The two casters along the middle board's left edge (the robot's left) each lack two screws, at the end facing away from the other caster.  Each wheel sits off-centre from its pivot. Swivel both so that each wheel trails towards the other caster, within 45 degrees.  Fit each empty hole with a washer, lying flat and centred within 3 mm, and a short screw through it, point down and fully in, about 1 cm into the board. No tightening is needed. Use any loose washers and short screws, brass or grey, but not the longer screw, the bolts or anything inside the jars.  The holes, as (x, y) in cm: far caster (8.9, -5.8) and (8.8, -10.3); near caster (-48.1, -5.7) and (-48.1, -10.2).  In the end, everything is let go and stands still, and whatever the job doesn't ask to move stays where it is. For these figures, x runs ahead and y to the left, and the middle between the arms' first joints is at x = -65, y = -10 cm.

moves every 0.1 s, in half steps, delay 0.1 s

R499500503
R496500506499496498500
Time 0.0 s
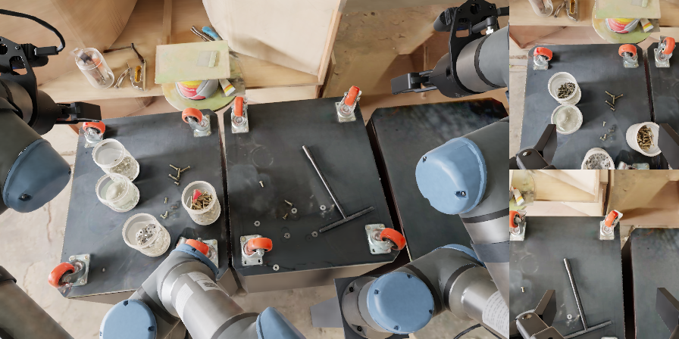C565 R576632358495586550599499512087 L409633341498588548600498509088

R489500515498490494500
R483500523499484492500
R475502531498480488500
R469504537497474486500
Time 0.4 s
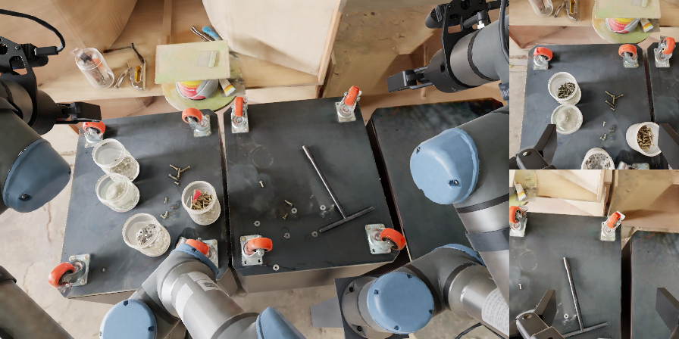C565 R574632361495587549598496519087 L409633341498588548600498509088

R464504546494470485500
R460508552494464483500
R454510558495460481500
R447516563494456479500
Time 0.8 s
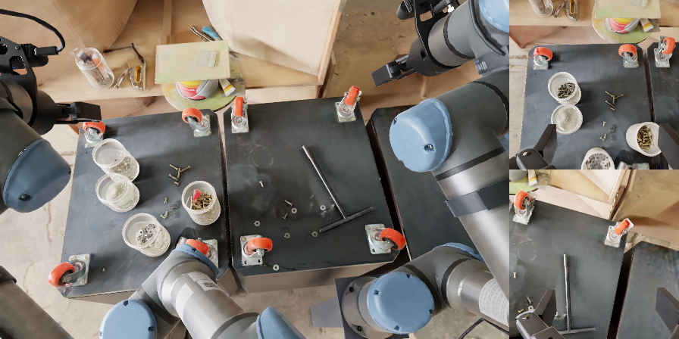C565 R568633369494589545592487538087 L409633341498588548600498509088

R441520569494454479500
R436526573494450479500
R433532577494448479500
R429538578493444477500
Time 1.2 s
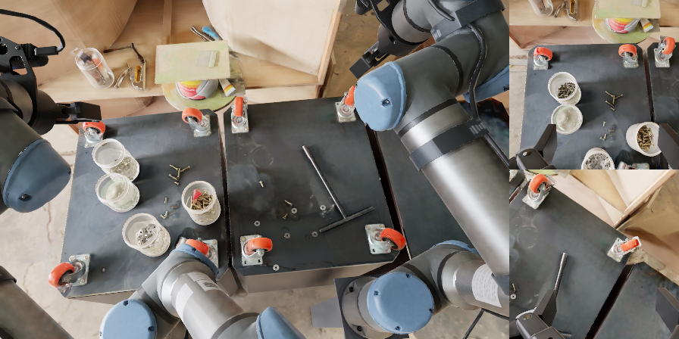C565 R556638384494592539570476567087 L409633341498588548600498509088

R423546580492442478500
R419552580492438478500
R415560581492438478500
R413568580492436479500
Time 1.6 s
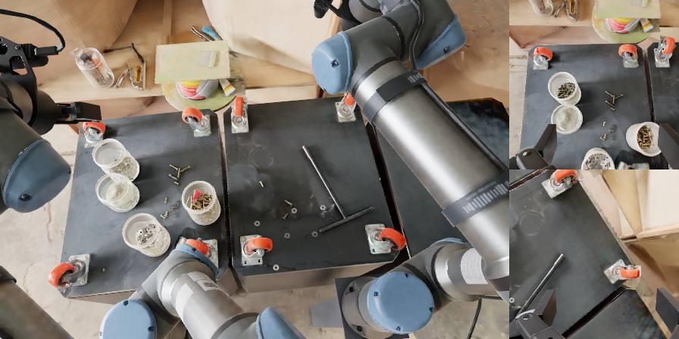C565 R543646396494594533541473587087 L409633341498588548600498509088

R412576578492436479500
R411584576493434481500
R410590573493434481500
R410598568491434482500
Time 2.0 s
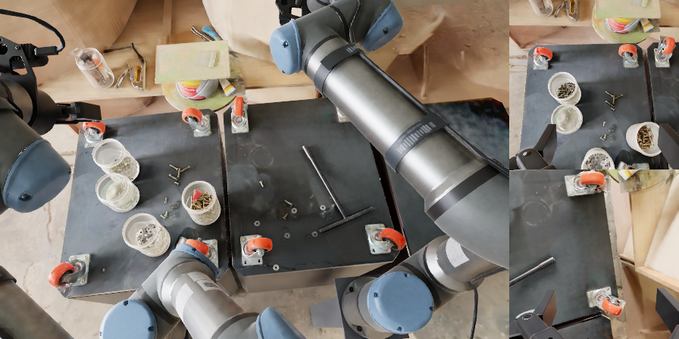C565 R527660411494597525499474597087 L409633341498588548600498509088

R411602564491434482500
R413608559490434485500
R415612553491436486500
R420614548491438488500
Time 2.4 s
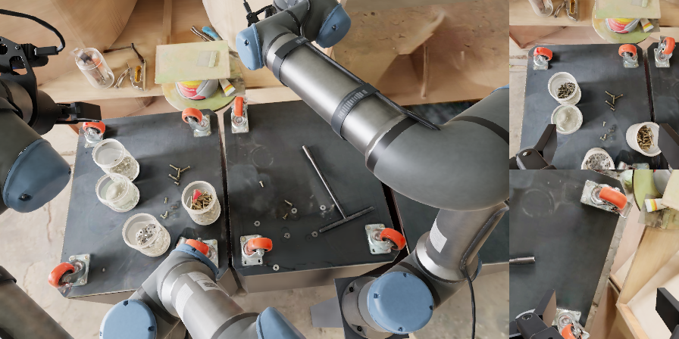C565 R509682424496599516452484586087 L409633341498588548600498509088

R424614542492440490500
R427614534492442490500
R432614528490444491500
R438612523491446493500
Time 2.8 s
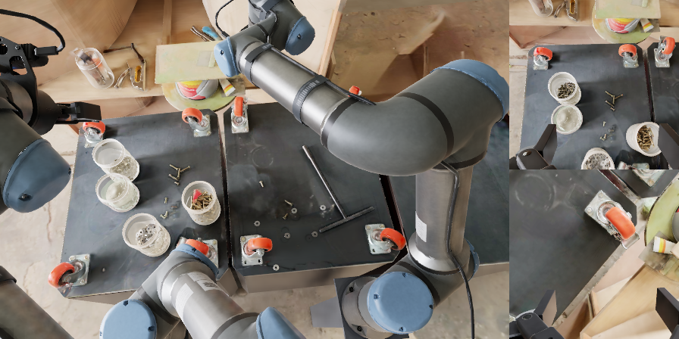C565 R496703430497600510423492563087 L409633341498588548600498509088

R443606519492450495500
R450600515494454496500
R453594511494460496500
R460586507494464496500
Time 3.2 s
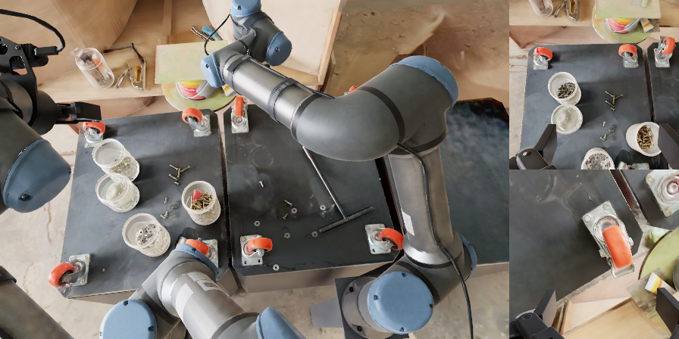C565 R488719433498600505409496540087 L409633341498588548600498509088

R465576505494468496500
R473564502495472498500
R479552501496478500500
R483538500497484499500
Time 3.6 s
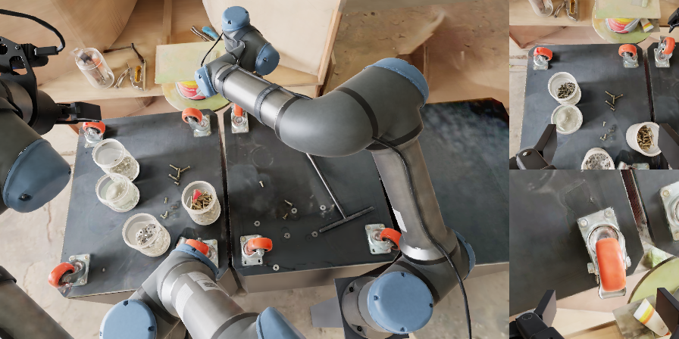C565 R482734434500600501402500520087 L409633341498588548600498509088

R489522500497490499500
R494510500
hold
hold
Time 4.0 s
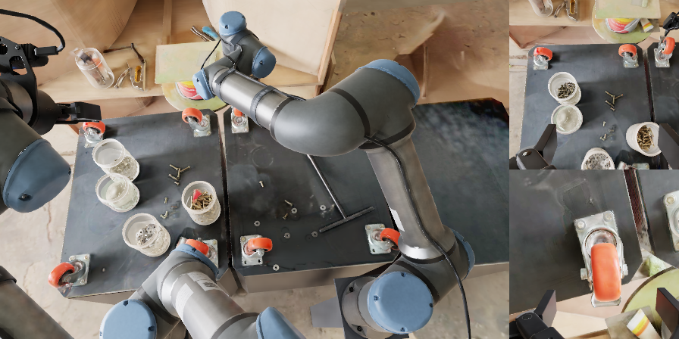C565 R480736434500600500401500516087 L409633341498588548600498509088

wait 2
L503506503500502500500
L513520512496510501500
L528544524494520502500
L545570534491532504500
L565594542489540504500
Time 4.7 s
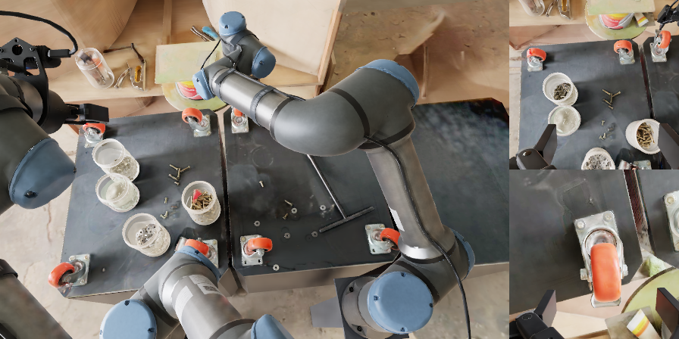C565 R480736434500600499401500516087 L412638344501589546600499500088

L588614546485550506500
L612632541484556508500
L633646529483564511500
L652658513482568513500
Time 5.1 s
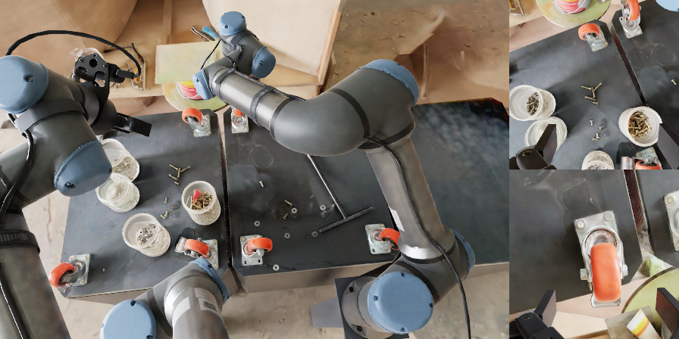C565 R480736434500600499401500516087 L433663352511593534593502464088

L665664491482572515500
L673668466482574515500
L673668437485576516500
L664664412485574516500
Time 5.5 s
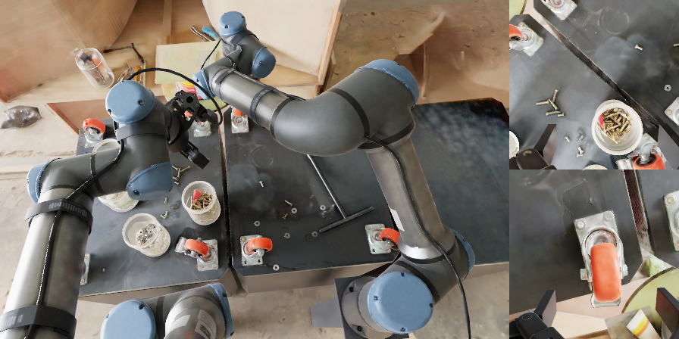C565 R480736434500600499401500516087 L464694348514598517566504425088

L649654392487572518500
L629640378489570517500
L608624372491566516500
L582608373493560515500
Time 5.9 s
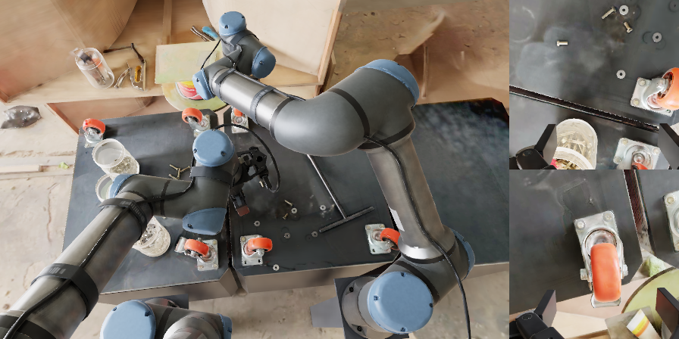C565 R480736434500600499401500516087 L486718329509599506531503405088

L560590383492552514500
L539572400496542512500
L525550424497530508500
L512530453498518505500
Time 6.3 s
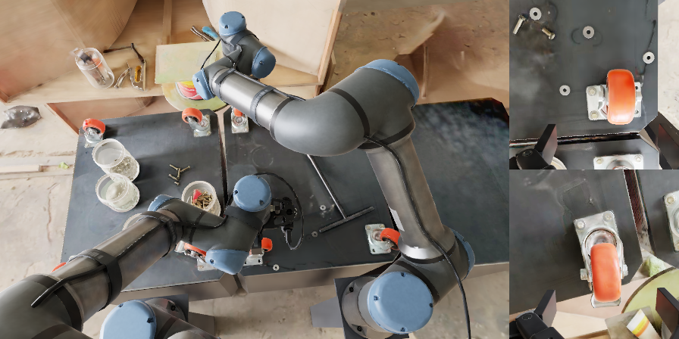C565 R480736434500600499401500516087 L497734309502600501500501400088

L506512481499508503500
L500504496
hold
hold
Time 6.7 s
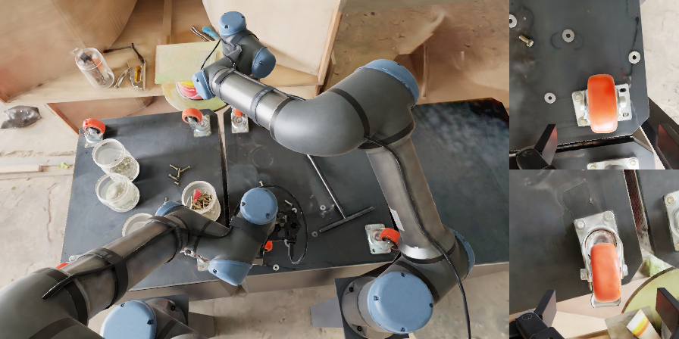C565 R480736434500600499401500516087 L498736305500600500494500400088

hold
R498510501500496500460 L500512500500496500460
R498522501500490500460 L500522500500492500460
R496530500500486500460 L501530502500490500460
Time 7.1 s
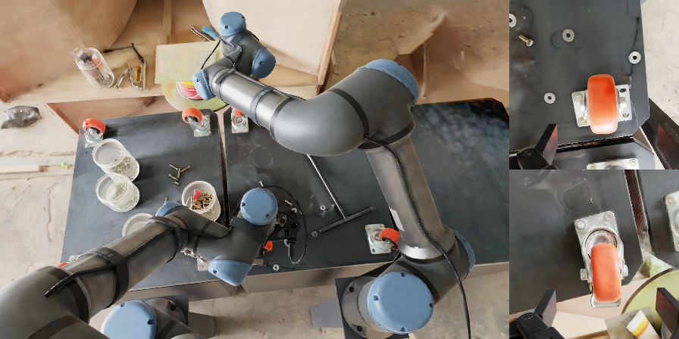C565 R480738434500600499401500513071 L498738305500600500497500400070

R496532500500486500473 L501530502500490500474
R496532500500490500490 L501532502500492500489
R497532499500492500500 L500532500
R499526498500500500492 L498524501500496500492
